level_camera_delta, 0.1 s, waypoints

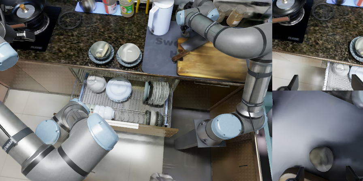R 378 1000 856, 0 100 0, 96 0 29, 71. L -488 636 494, -4 88 47, 100 1 6, 88. Camera 1050, 1 93 37, 100 -1 0

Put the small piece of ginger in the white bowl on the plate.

R494532510500500500501 L500500500500500500501
